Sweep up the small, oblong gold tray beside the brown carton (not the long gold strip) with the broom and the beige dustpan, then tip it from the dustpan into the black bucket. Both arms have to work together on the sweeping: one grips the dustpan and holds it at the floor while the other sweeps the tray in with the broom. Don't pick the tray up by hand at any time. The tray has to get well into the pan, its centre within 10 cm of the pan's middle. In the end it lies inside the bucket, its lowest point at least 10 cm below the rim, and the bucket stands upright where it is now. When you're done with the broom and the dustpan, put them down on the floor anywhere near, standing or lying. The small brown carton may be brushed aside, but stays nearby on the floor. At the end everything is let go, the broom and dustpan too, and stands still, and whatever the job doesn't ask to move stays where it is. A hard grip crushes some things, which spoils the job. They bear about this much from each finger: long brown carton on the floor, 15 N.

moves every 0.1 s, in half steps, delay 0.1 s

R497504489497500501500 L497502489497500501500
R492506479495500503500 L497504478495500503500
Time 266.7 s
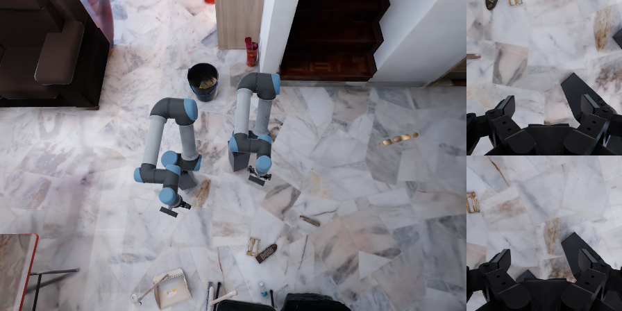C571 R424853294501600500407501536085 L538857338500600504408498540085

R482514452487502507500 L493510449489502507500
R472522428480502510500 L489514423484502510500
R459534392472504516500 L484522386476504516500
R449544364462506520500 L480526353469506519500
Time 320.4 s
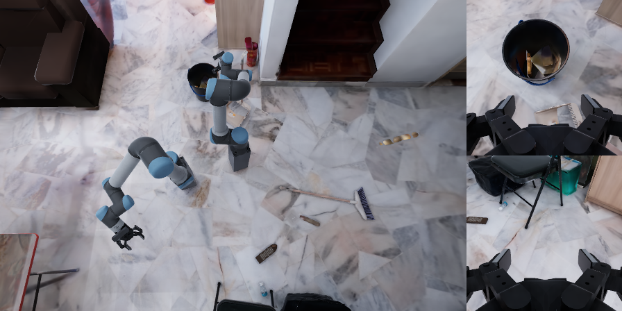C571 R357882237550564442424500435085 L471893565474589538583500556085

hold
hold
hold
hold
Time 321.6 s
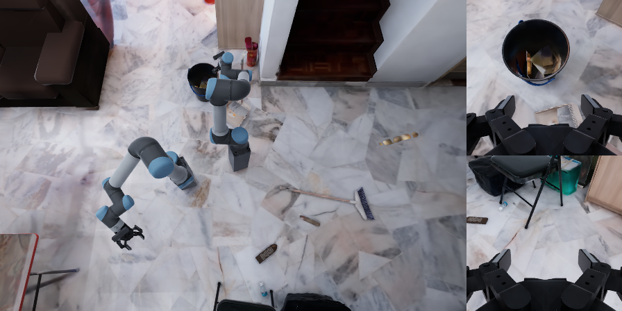C571 R357882237550564442424500435085 L471893565474588539583500556085

done
